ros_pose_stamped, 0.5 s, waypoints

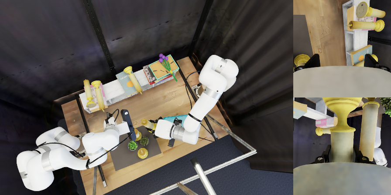R -120 17 331, 64 67 -38, -75 66 -8, 40. L -29 214 405, 48 -6 -87, 87 -9 49, 89. Camera -294 112 1481, 29 -13 -95, -41 -91 0
right_pose: {position: {x: -0.1204, y: 0.0170, z: 0.3311}, orientation: {x: -0.362, y: 0.747, z: 0.198, w: 0.521}}
right_gripper: {position: 0.0403}
left_pose: {position: {x: -0.0291, y: 0.2142, z: 0.4054}, orientation: {x: 0.718, y: 0.649, z: 0.165, w: 0.190}}
left_gripper: {position: 0.0888}

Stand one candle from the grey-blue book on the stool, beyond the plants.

right_pose: {position: {x: -0.2614, y: -0.0508, z: 0.3594}, orientation: {x: -0.458, y: 0.601, z: 0.395, w: 0.523}}
right_gripper: {position: 0.0000}
